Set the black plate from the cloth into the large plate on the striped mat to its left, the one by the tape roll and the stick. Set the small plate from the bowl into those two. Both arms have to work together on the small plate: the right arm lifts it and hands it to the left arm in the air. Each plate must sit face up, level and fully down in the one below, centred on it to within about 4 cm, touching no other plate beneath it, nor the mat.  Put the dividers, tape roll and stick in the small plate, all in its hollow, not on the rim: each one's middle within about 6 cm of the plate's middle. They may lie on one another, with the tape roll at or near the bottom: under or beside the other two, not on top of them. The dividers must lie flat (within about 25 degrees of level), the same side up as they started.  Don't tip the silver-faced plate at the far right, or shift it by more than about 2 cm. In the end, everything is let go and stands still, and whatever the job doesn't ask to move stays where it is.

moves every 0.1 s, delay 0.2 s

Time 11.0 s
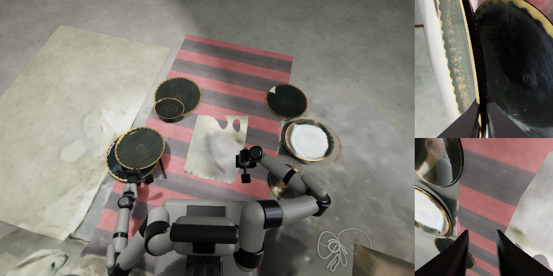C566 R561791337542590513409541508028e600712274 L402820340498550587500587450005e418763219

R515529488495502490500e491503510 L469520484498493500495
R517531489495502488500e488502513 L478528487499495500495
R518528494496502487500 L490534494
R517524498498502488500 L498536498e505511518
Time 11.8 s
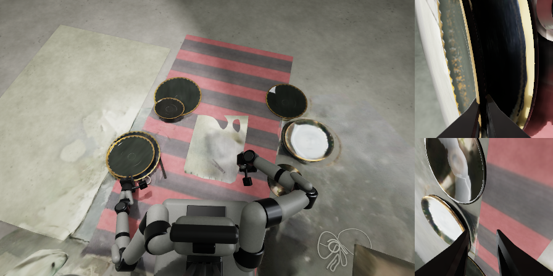C566 R574810333566575501425565511028e593720282 L388837333489551586507586450005e422768224

R508512502500500493500 L502512499
R509515495498500493500 L502507499
R513515495498500492500e484500512 L502506497
R512516495498500493500e482498513 L503506497
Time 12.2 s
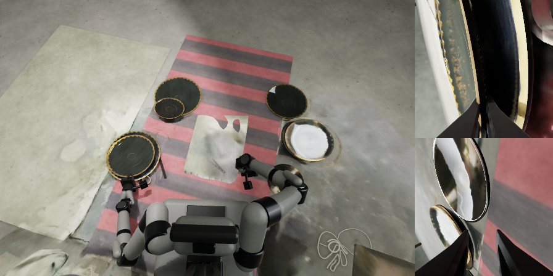C566 R579819331575567495434575509028e588724286 L387840335488549587506587452005e422769228

R507510499499499496500 L503506497e507505500
R505505505500500496500 L503506497e507505500
R507507501500499496500 L502506496
R508506498499499497500e487495509 L499504497
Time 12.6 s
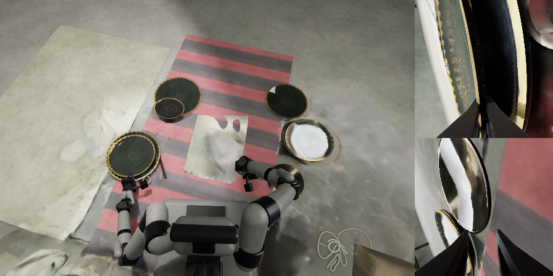C566 R583825329580560491441580508028e583726290 L388840335489548587506588452005e423769228

R507505498499499497500e486491510 L500504497
R506502503500499497500 L500504497
R505501506501499497500 L499503497
R507504501 L499502498
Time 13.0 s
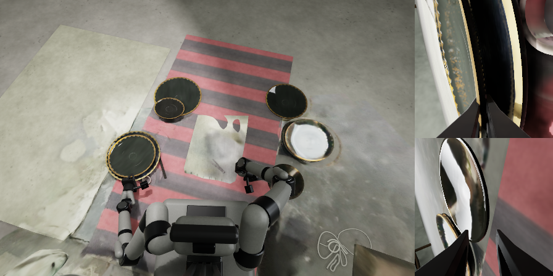C566 R585828327582556489444583506028e579727292 L389841335489549587506587452005e423770228

R507503499e489494507
R505501500e490492506 Le506504500
R503497505 Le505503500
R503495507
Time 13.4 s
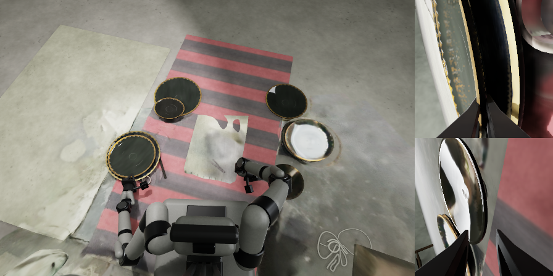C566 R585830326583555488445584506028e576727294 L388841334490549586505587451005e424770228

R505497504
R506497503
R505498502
R504499500
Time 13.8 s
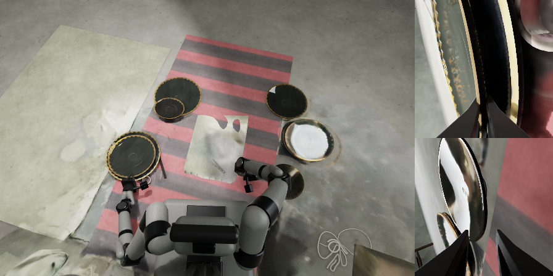C566 R585829328583555490445583506028e575726294 L388841334490549586505587451005e425771228

R502500500
hold
hold
hold
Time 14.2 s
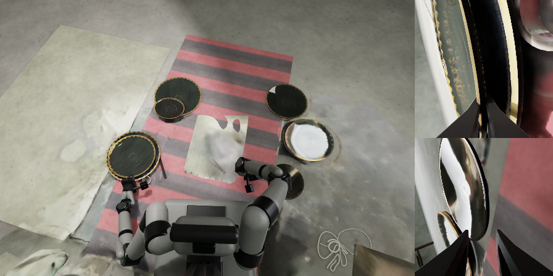C566 R586829328583555490445584506028e575725294 L388841334489550586505587451005e425771228

hold
L501499501500500499514
L500498502500500499507
R508507500 L501495501500500500510
R515515499500498499500e491505502 L501492500
R517518497e490507502 L501488496
R511516498 L503488492
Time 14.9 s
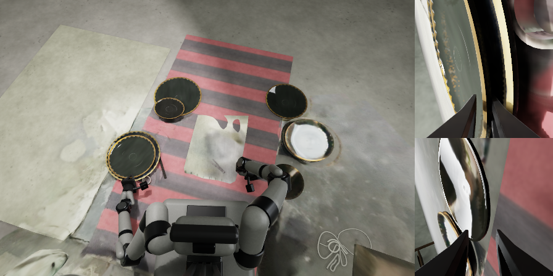C566 R588830329583555491446584507028e575726295 L388842334489551585506586449015e425771227

R507512502 L503488489
R509510500 L504489488
R510510497 L503488489
R509510498 L504489489e509500485
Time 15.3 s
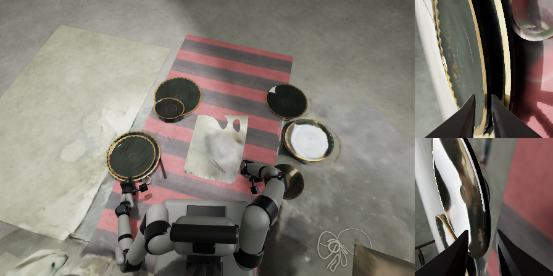C566 R595836328584553492447585506028e572728295 L388839329489551586506586450016e426770222

R504507499499499501472 L503493494e508501491
R498504499499499501472 L504496499
R496502500499499501486 L505498502
R496502500499500501492 L505497502
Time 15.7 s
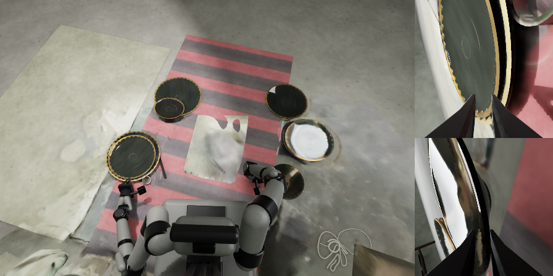C566 R599838327584553492447585506012e572730294 L387835325488550586507587450016e428770217

R496502500499500501492 L504497502
R495502499500500501492 L504498502
R496490501500500499492 L506491504
R497479502499499497492 L508483507
